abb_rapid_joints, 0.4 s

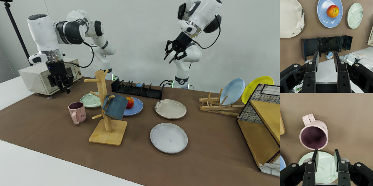R joints 11 37 2 -64 1 100 10, 713 -227 187, -2 3 -100, 5 -100 -3, 33. L joints 1 -28 -1 -133 -34 102 8, 408 272 309, 3 -54 -84, 4 -84 54, 34. Camera 1190 318 529, -83 -23 -51, -27 96 0
T_ROB_R: MoveAbsJ [11.3,36.9,1.7,-64.2,1.1,100.0,9.6], vmax, fine, tool0;
T_ROB_R: g_MoveTo 33.1;
T_ROB_L: MoveAbsJ [1.2,-28.5,-1.1,-132.7,-34.0,101.7,8.3], vmax, fine, tool0;
T_ROB_L: g_MoveTo 34.2;

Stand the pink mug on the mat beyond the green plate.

T_ROB_R: MoveAbsJ [11.2,29.7,1.6,-69.7,0.9,97.9,9.4], vmax, fine, tool0;
T_ROB_R: g_MoveTo 32.2;
T_ROB_L: g_MoveTo 34.1;
